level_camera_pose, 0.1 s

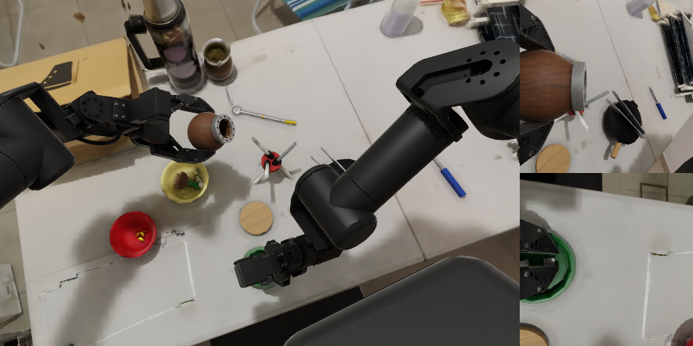R -4 834 43, -40 91 -13, -32 0 95, 16. L -97 648 297, 73 66 17, 3 21 -98, 80. Camera 862, 0 95 31, 100 0 0
R499709261460591487468500595016 L476662324573566517503521402080

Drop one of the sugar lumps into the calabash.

R500709261461591487468500595000 L476662324573566517503521402038
